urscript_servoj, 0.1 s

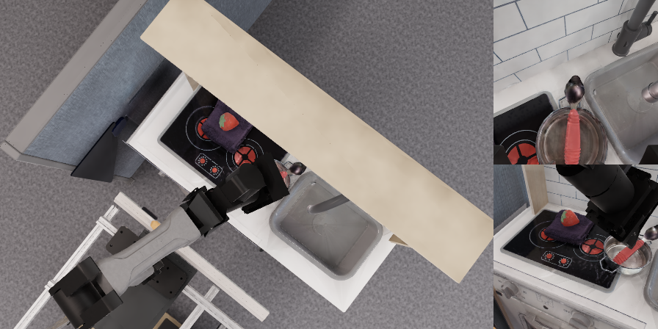R joints -16 76 43 -17 8 9, 303 -105 80, 58 -32 -75, -47 -88 1, 42. Camera 255 -117 1251, 6 5 -100, 61 -80 -1
servoj([-0.2778, 1.3250, 0.7557, -0.2895, 0.1459, 0.1569])
rq_move(109)

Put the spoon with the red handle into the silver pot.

servoj([-0.2863, 1.2648, 0.7752, -0.3363, 0.1418, 0.1504])
rq_move(110)
